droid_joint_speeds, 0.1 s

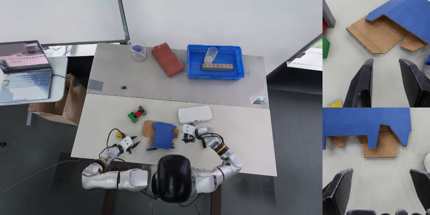R joints -32 -59 37 -20 24 38 51, 240 -89 45, 8 57 -82, 99 -16 -2, 66. L joints 9 95 -47 -12 -54 -34 -18, 194 178 61, 53 -67 -51, -79 -62 0, 28. Camera 43 50 1084, 32 0 -95, 3 -100 1

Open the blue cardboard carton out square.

[0.00, 0.00, 0.00, 0.00, 0.00, 0.00, 0.00, 0.18, 0.17, -0.02, -0.12, -0.50, 0.52, 0.15, 0.63, 0.74]
